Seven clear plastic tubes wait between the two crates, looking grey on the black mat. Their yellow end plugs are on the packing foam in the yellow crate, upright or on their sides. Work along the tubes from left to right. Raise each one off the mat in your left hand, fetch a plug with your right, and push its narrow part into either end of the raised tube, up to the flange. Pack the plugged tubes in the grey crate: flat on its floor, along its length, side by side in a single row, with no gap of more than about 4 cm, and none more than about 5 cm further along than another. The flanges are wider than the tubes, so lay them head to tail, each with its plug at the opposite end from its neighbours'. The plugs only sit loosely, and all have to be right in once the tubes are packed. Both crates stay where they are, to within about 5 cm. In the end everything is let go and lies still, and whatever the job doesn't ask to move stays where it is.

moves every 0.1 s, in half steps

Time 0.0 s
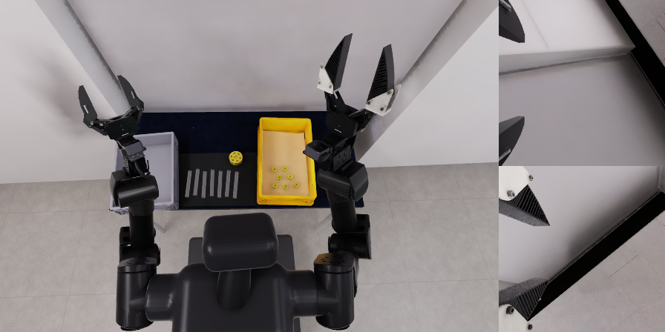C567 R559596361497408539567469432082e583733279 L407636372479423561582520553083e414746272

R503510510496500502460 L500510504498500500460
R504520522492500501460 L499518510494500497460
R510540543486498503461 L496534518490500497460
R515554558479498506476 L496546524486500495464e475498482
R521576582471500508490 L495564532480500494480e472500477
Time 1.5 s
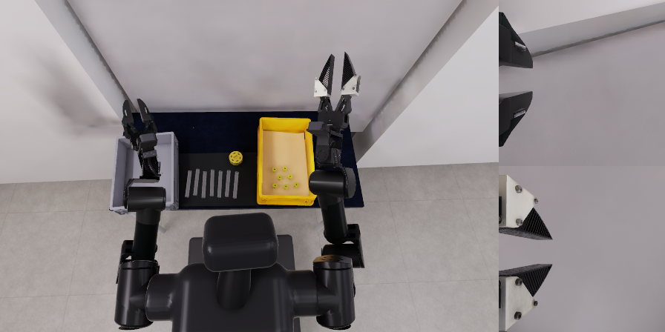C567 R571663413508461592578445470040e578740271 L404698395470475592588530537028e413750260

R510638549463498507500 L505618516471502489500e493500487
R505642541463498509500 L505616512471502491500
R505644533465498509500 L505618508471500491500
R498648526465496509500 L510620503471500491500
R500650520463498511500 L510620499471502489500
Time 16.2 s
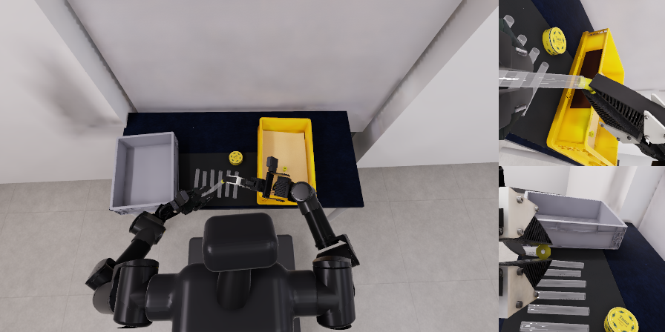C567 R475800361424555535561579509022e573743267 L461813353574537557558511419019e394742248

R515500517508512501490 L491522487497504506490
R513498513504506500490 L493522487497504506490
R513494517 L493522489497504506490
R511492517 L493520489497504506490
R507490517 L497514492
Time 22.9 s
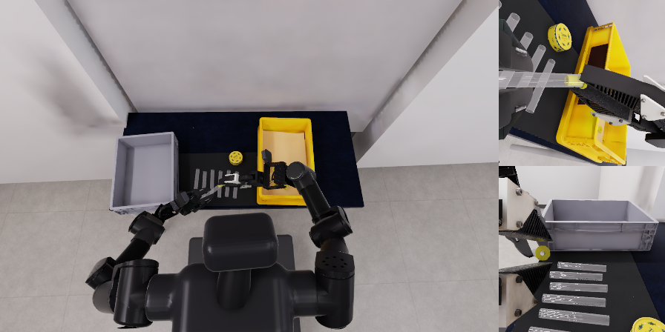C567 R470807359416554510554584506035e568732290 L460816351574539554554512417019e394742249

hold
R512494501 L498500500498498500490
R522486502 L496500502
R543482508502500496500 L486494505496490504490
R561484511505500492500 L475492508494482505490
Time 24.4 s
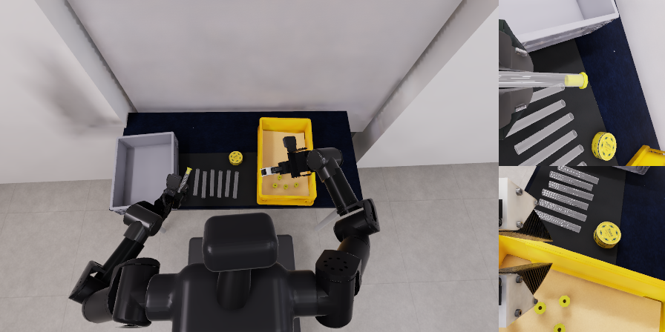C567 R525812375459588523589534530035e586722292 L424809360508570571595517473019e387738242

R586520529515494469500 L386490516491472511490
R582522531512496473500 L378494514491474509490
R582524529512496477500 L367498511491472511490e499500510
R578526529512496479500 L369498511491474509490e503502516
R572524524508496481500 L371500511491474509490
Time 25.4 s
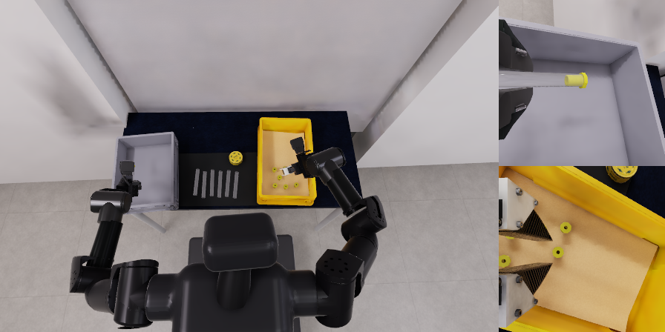C567 R553822384486593534592500538035e590719291 L361814364469578555595530510019e386736253

R500498504 L426582498496494502490
L442596495
L464596493
L476588494
L490568499
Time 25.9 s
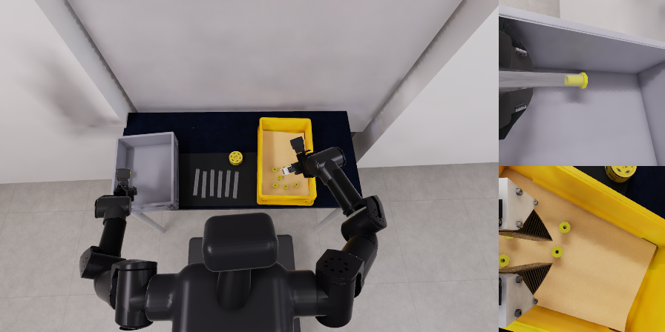C567 R553822385486593534593500538035e590719292 L350836364468578553594531511019e391738262

L496554498
L500532500
L500518500
L500506504500500502514
L504502504500500500506
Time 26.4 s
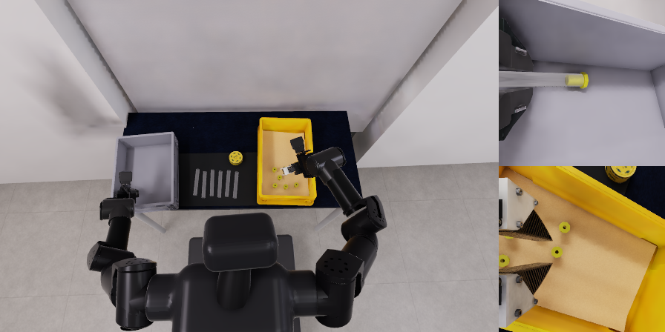C567 R553822385486593534592500538035e590719292 L350842363467578553594531512023e395739267

L504500502
hold
hold
hold
L502494502
L502490502
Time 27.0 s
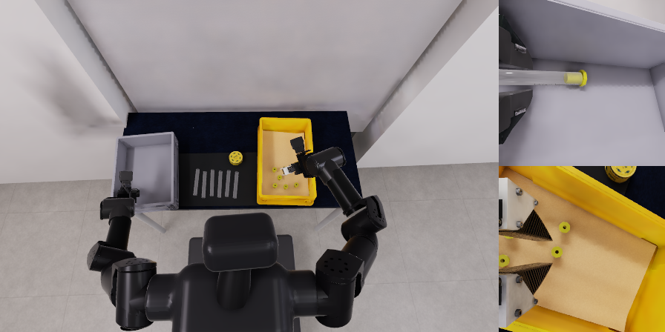C567 R553822385486593534592500538035e590719292 L351842364468579553594531511025e394739266

L502474500
L505462494
L514434495
L525418494
L538398497
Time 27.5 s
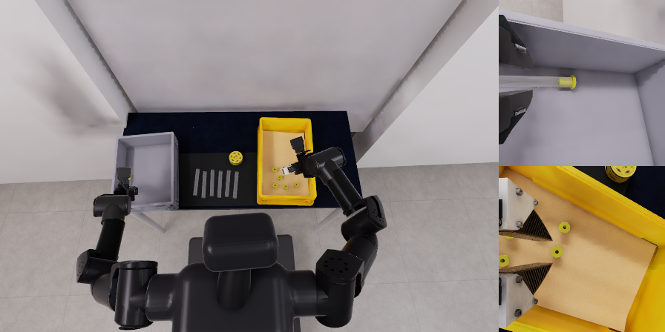C567 R553822385486593534592500538035e590719292 L354827362468579552594531512025e389737257

L549390496
L566402498
L579418497502504498500
L601448497501504492500
L606466499501504492500
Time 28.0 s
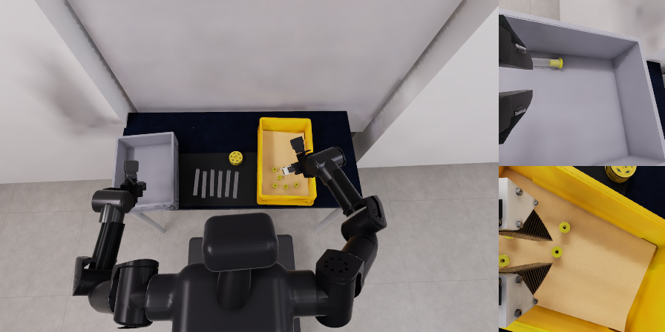C567 R553822385486593534592500538035e590719292 L374808361471580553595528511025e389738251

L623486499499506488500
L627492499499506488500
L630494501499506488500
L630496501499506488500
L624508501499506488500
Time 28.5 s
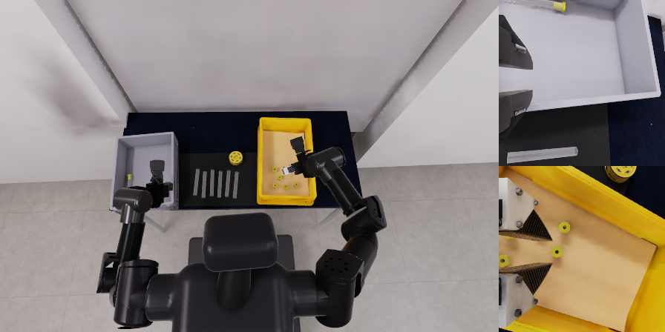C567 R553822385486593534592500538035e590719292 L403807360481583552598519506025e401746253

L619518498499508486500
L607540493497508486500
L597558492497506486500
L575574488495506486500
L560578485495508486500e502502498
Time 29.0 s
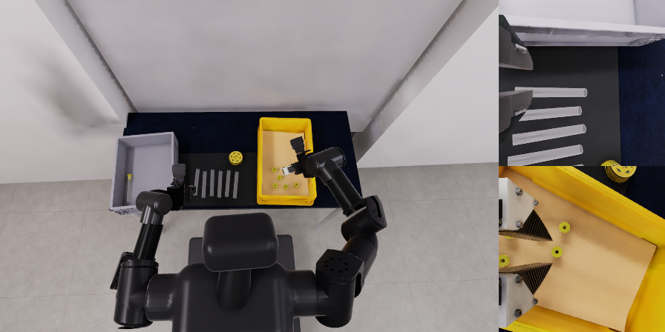C567 R553822385486593534592500538035e590719292 L432819359498585552600503499025e410750253

L533560487497504492500
L521544488496502496500
L510522495
L502508498
hold
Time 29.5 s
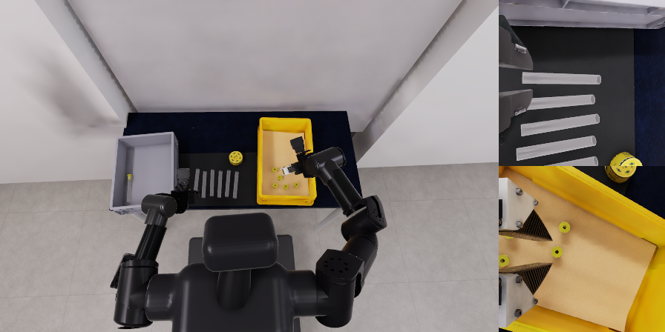C567 R553822385486593534592500538035e590719292 L436827357501587550600500498025e411751253

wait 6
R499508506 L499510506
R497518512 L499520514
R490534517 L500536522
R484544521 L501548530
R484546519 L502552528
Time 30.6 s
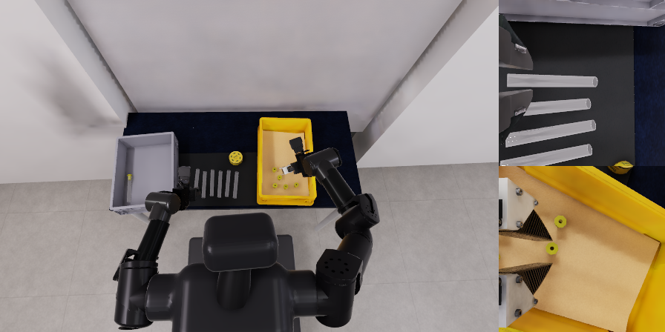C567 R553829389486593535593500538035e585719295 L435835363501586551600500498025e412750258

R482544519 L502550524
R485536515 L502540520
R485530511 L503532514
R489520509 L501522510
R492514505 L501516506
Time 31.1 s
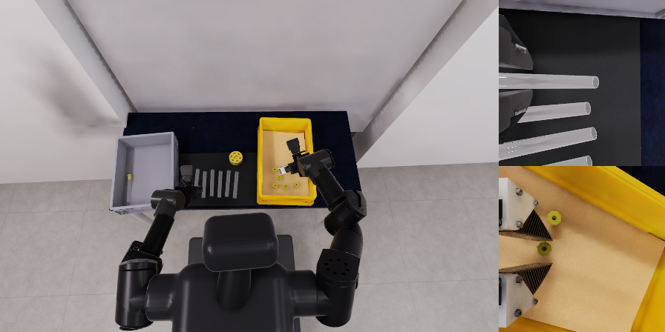C567 R552837391486593534593500538035e577720298 L435842367501586550600500498025e415750264

R492508499 L502510500
R493508493 L502508496
R495506494 L502506496
R497506494 L503504494e492496501
R498502498 L502502496e492496501
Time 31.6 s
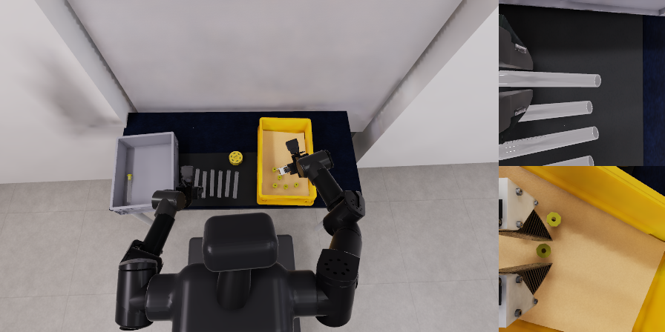C567 R551838391486593535592500538035e576721298 L435844367501586550600500498025e415749265

hold
hold
R498502498
hold
hold
hold
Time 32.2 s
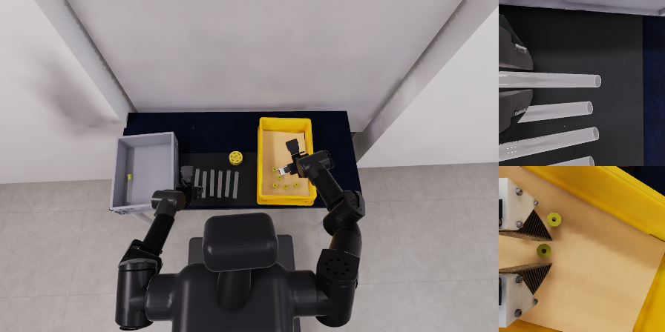C567 R551838391486593534592500538035e576721298 L435844367501586550600500498025e415749265

hold
hold
R500500500500502500492
R500500500500502500492
R498500498500500500493
hold
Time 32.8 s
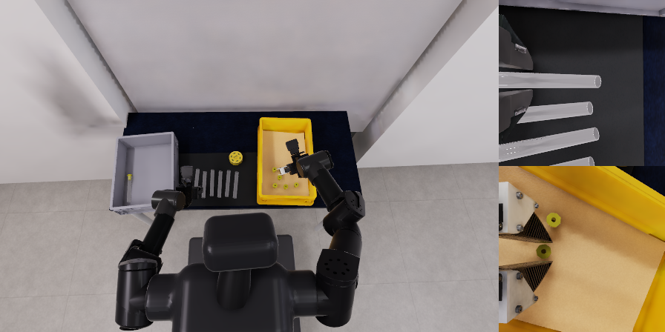C567 R550838391486593535593500538029e576721298 L435844367501586550600500498025e415749265

hold
hold
hold
R502500500500500500481 L500500500500500502483
R500500500500500500481 L500500500500500502483
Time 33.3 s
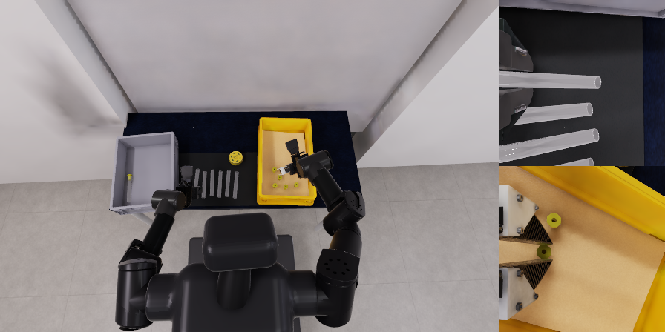C567 R551838391486593535593500537024e576721298 L435844368501586550600501498020e415749265

R500500500500500500485 L502500500500502500488
R500500500500500500488 L502500498500502500490
R500500500500500500488 L498500500500500500490
R500500500500500500488 L498500500500500500490
R500492498 L500492498
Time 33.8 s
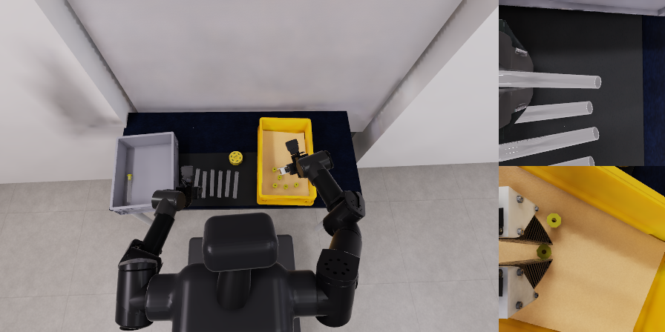C567 R550838391486593535593500537023e577721298 L435844367501586550600500497019e415749265

R502484498 L500484496
R498466496 L504472496500498498490
R497454492502500502490 L508464497498494496490
R481440486505500506490 L522454506497488492490
R474432476505502508490 L533448511495484488490
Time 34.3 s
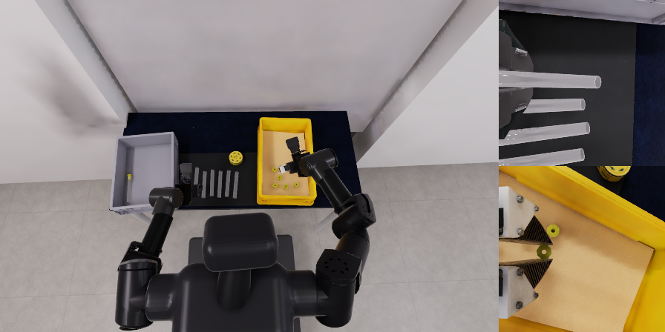C567 R548829389484592536593502537022e583720295 L436837367500587549600499502019e415750264

R455430468507504513490 L546446520494478481490
R443430465509504515490 L550446528494474477490
R429440458508504521490 L554450531494470475490e538498529
R422450455510504523490 L550456528492470475490e533494531
R417466457512506525490 L544462528490470477490
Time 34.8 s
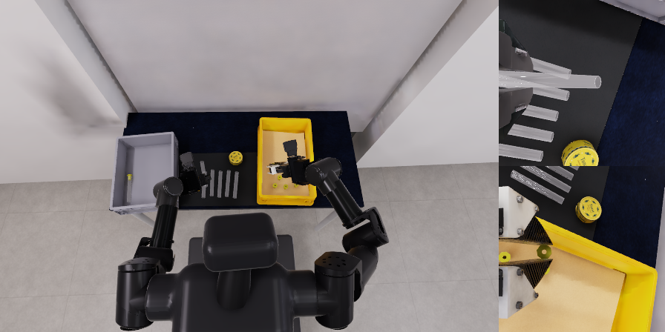C567 R530808382470583547593515533022e592726280 L450824372507590542594479529019e426750270

R410478454512506529490 L548462526490470475490
R406490450513506533490e496550411 L544468524490470475490
R402496449515508535490e486552404 L538470521490468475490e519494518
R395498441513508537490 L538472521492468475490e509494513
R391496436511506537490 L532476519492470479490
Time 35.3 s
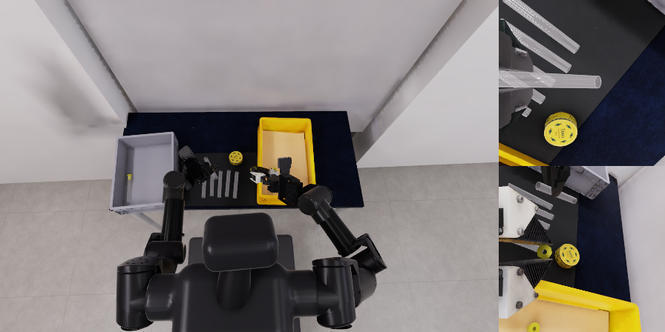C567 R506801375451563561587537531022e591736261 L461816378516592537575464556019e434749275

R398488445511506533490 L543474518490470477490
R400486447511506531490 L538474519490470477490
R413490464510506527490 L533478515492476481490
R424500475506504521490 L529482513493480485490
R446506495503504512490 L521486510495486490490
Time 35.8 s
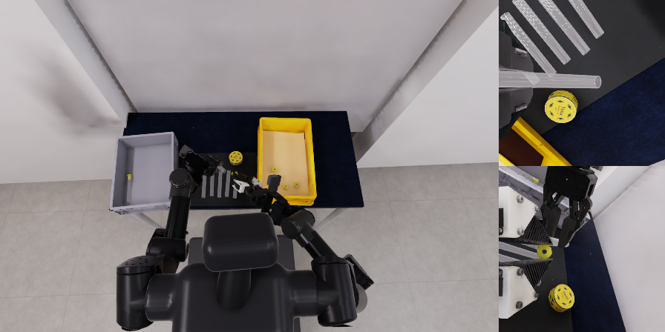C567 R487798367443545569579552532022e583743248 L469811381523591535554459573019e437748277

R461508507499502508490 L516490505497492492490
R477506514 L508496503498496496490e480498504
R485500517 L504498502e472498504
R491496511
R495494508
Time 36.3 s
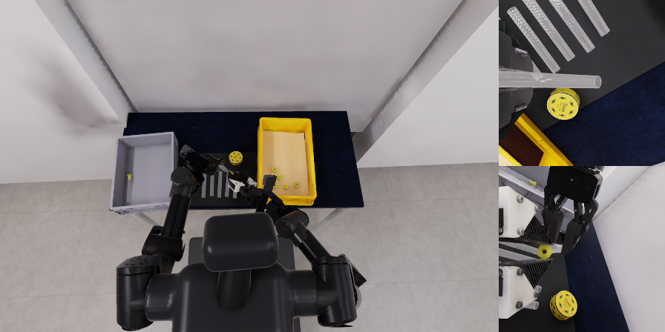C567 R482800369442544569578555531022e578745249 L471809382525591534551458575019e433747278

R498496504
R498496504
R498496504
R498496504
R498498502
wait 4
R494496505502502498490
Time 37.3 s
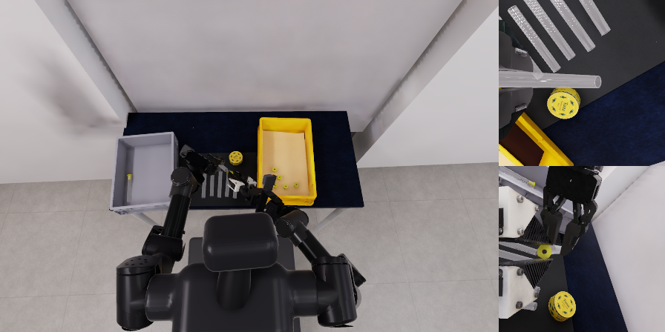C567 R481800369442543569578554531022e577745250 L471809382525591534550458575019e433747278

R487494509
R485496509
R491502511
R493504509
R493502509
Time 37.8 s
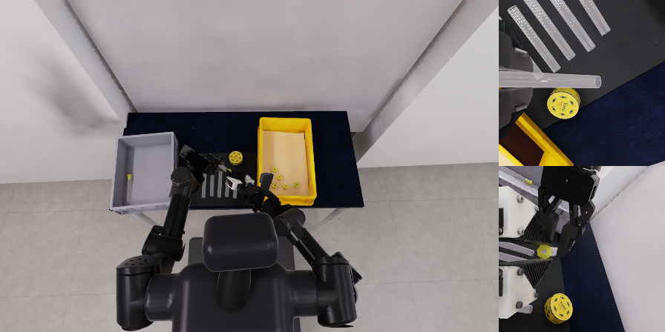C567 R479800372443543570578554531022e575746251 L471809382525591534550458575019e433747278

R495498510
R497496510
R501496510
R501498510
R499496510502504502490
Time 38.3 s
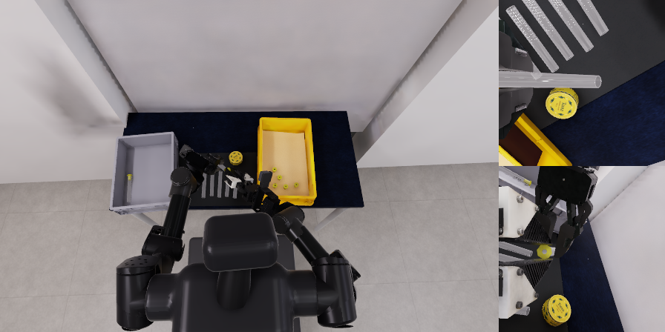C567 R478799373443543570578554531022e574746252 L470809382524591534550458576019e433747279

R497498508506506503490 L502502498
R498502504512508505490e491504487 L504502496
R500504502514510505490e486506481 L507504493
R500508500516514505490 L507504493
R498508498517516510490 L507506491
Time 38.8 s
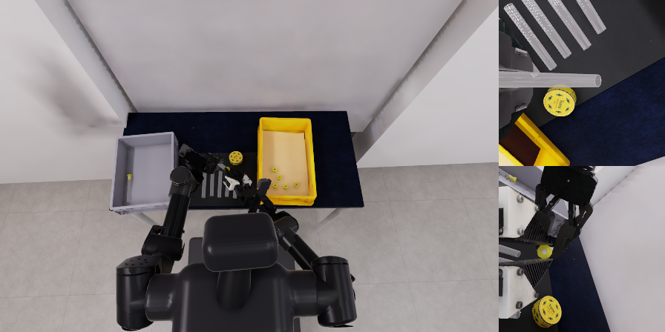C567 R477799374447531579578553532022e570747249 L470808383524590535550457576019e433747279

R500510498509510507490 L507506491
R500508498e496500502 L507506491
Re505498506 L505504492
L506504495
L506502497
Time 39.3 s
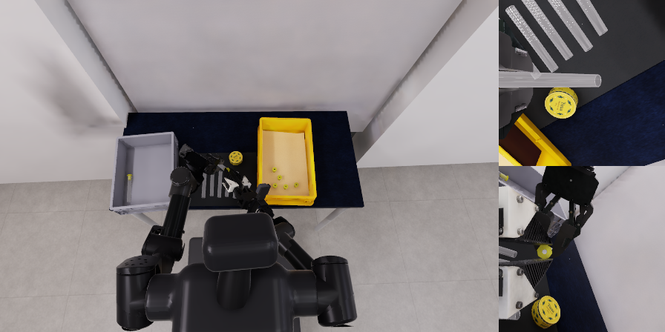C567 R477801374449528581578554530022e566748247 L470809382524591534550458576019e433747279

L504502496
L504502496
L504502496
L504502498
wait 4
R500502502508506503490
R498504500516510505490
R492508499513512507490 L498502496
R488508503509510507490 L492504499
R483508507504504504490e482502527 L492502499
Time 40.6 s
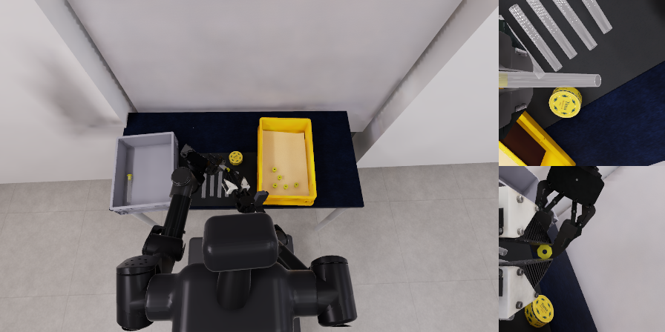C567 R477802374455518587579554530022e558749246 L472809382525591534551458575019e433747279

R483508509e499498536 L492500501
R491500509 L496498504
R499498506 L504496502
R502498504 L506496501
L506498501
L506498499
L506498499
L506498499
L506498499
L506498499
L506498499
L506498499
L506498499
L506498499
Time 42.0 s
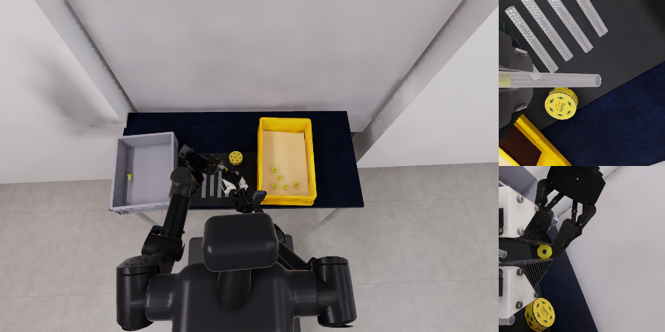C567 R475803375454518587578554531022e558749250 L470810382524591534550458576019e433747278

R502500502500500500514 L506498499
R502500502500500500514 L506498499
R502500500500502500512 L506498499
R500502498500500500506
R500502496 L496500502
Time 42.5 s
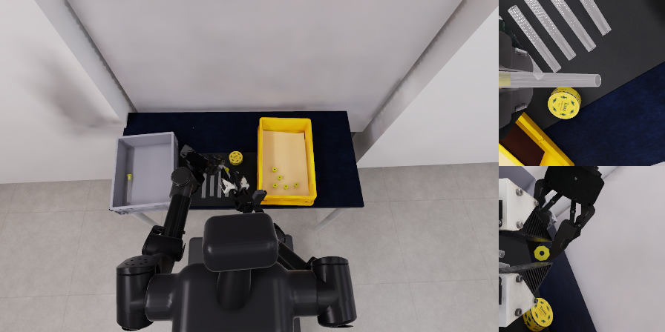C567 R475802376454517587578554531035e558749250 L471809382525591534551458575019e433747278

R500504498 L496500502
R500504498
hold
hold
R500500498
R507496489 L496500500
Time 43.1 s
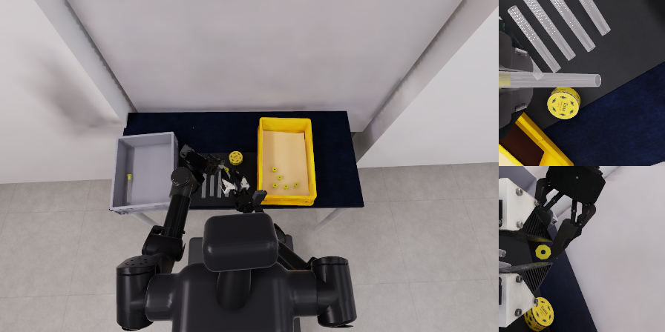C567 R475802375454517587578554531035e559749250 L471809382525591534551458575019e432747278

R512492479 L494500499502502502490e466496503
R529496468498500496500e555492491 L478500494501508510490e447492505
R541500463495498494500e571488488 L461500491502514518490
R563504471491494485500 L445496487504520524490
R582510481488494481500 L427498480503524530490
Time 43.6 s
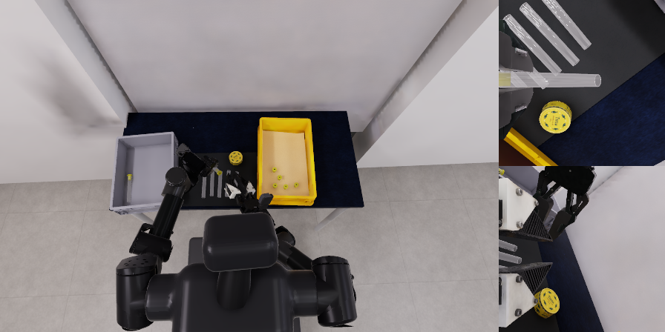C567 R483802368453525585580552529035e573746247 L461810379516593533564465569019e422745278

R595518492482492474500 L414498478503528534490e432482500
R602524505477490468500 L412498478503530536490e430478500
R601512517479488466500 L408496478505530539490
R596502522481488466500 L414496476505530539490
R592500522479488466500 L406500478503528536490
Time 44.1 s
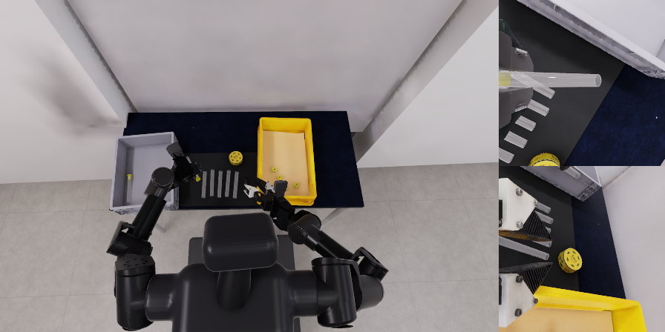C567 R506810366456556570589536527035e595735254 L436810373493593535587489548019e405740277

R588496524479488466500 L402502475501528532490
R586490531481488466500 L389500478501524530490
R584490531481488466500 L385502480502522528490
R583494535483490468500 L381504478502520526490
R583500535482490470500 L377504477502520524490
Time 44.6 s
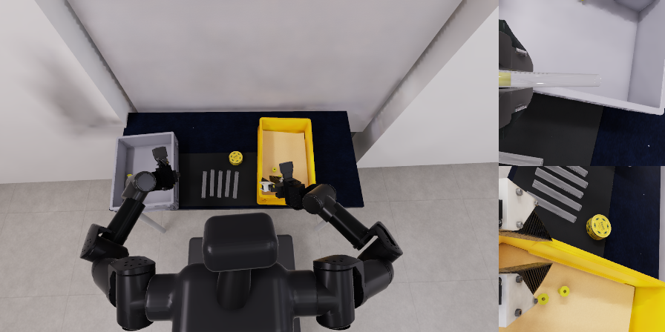C567 R524814367468579552593517531035e601725268 L409810369478589539595510531019e391733272

R581510533484490473500 L375504477500520524490
R577516533484492475500 L377504477500518524490
R564518528488494479500e476490550 L381510480500516522490
R552516527489494483500e474494542 L383518480500516520490
R532512519493496489500 L391538483499512516490e484488479
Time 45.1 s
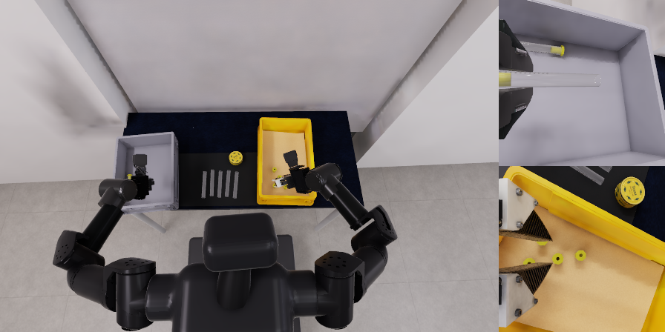C567 R544821370484592536593502537035e597721282 L375812365467582546594530514019e378723265

R521506516497498492500 L399558481499508512490e497502486
R509500511 L425582483497502506490
R501498506 L437594487
R499496506 L462592493
R500496504 L470582495
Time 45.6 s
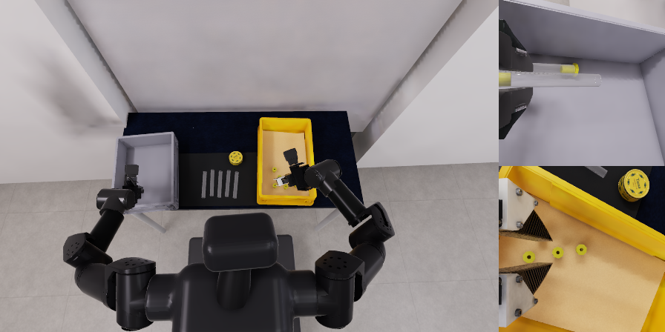C567 R545822372486593535593500538035e596720284 L359832363465581547593534511019e382728267

R502496504 L484566497
R502498504 L492552497
L498530502
L500518500
L500508502502502500514
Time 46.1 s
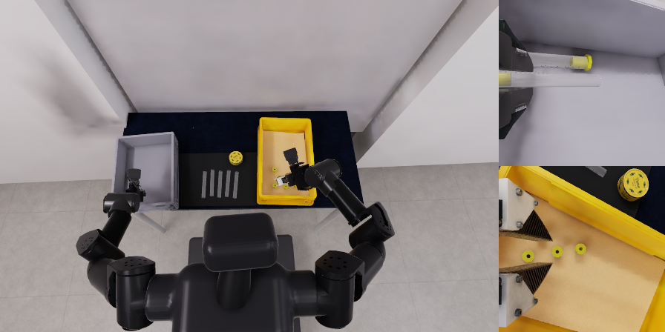C567 R546822372486593535593500538035e596720284 L357842362464581546593534512019e389732271

L502504502502502500507
hold
hold
hold
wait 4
L500496500
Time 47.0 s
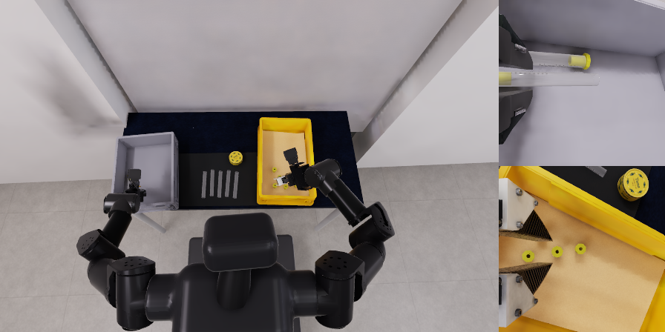C567 R546822372486593535593500538035e596720284 L358842363465581547593534511025e389733271

L500492500
L502474498
L504460498
L516438499
L528422496
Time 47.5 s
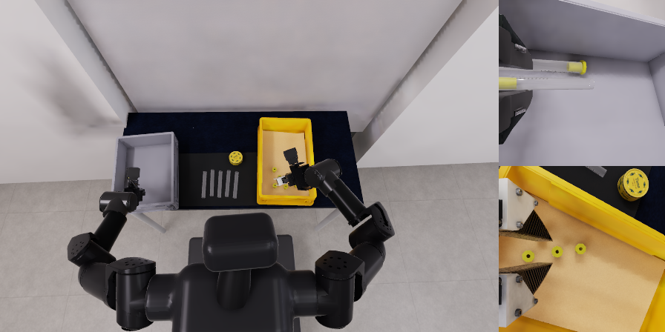C567 R546822372486593535593500538035e596720284 L359835361464581546593535512025e384729267

L542406498
L554400499
L574412500500504496500
L586424501501504494500
L602450503503506490500
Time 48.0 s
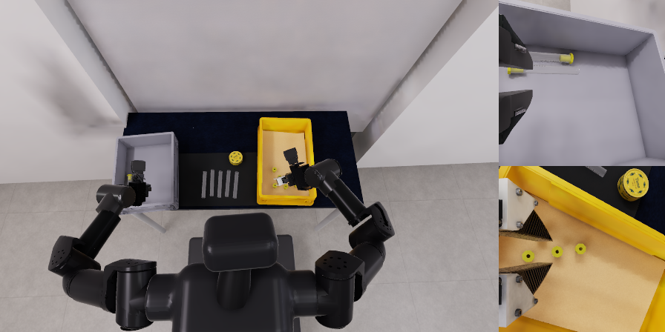C567 R546822372486593535593500538035e596720284 L376812360466582546594532511025e376723261

L610470503503506488500e516524495
L622488501501506486500e530538501
L630494503501506484500
L626498505501506484500
L626502505501506484500
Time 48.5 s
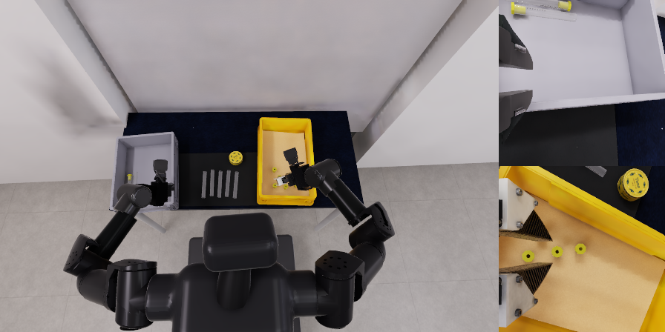C567 R546822372486593535593500538035e596720284 L407811360479585548598520507025e384731261

L622512505501506484500
L620522504501506484500
L610540503501506484500
L604552503501504484500
L586554501499504488500
